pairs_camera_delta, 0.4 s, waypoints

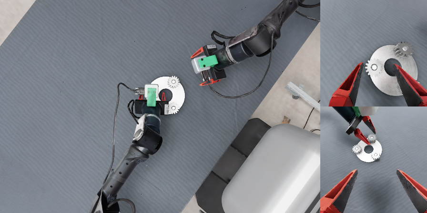R 124 -116 920, -61 24 75, -31 -95 5, 86. L -25 -38 993, 4 -60 80, 100 4 -2, 64. Camera 1037, 0 -5 -100

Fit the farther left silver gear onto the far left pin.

R: position x=+1 y=-2 z=+0 rotation rx=+0.0 ry=-0.2 rz=-0.2 grip=+2 | L: position x=-8 y=+53 z=-74 rotation rx=+0.6 ry=-0.8 rz=-0.2 grip=+24
